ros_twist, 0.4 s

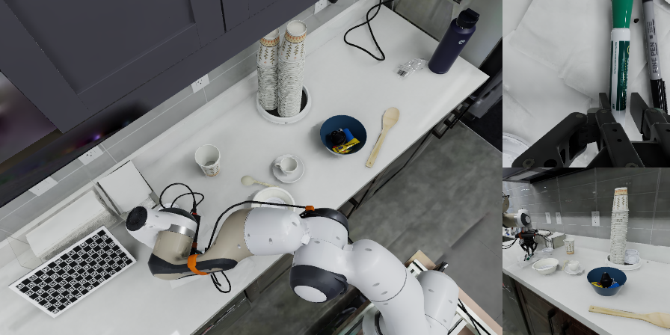R 600 364 21, -12 -12 -99, -72 69 1, 25. Camera 202 323 1241, 36 -25 -90, -63 -77 -5

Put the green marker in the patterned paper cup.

twist: {linear: {x: 0.000, y: 0.001, z: 0.006}, angular: {x: 0.01, y: -0.01, z: 0.01}}
gripper: {position: 0.000}
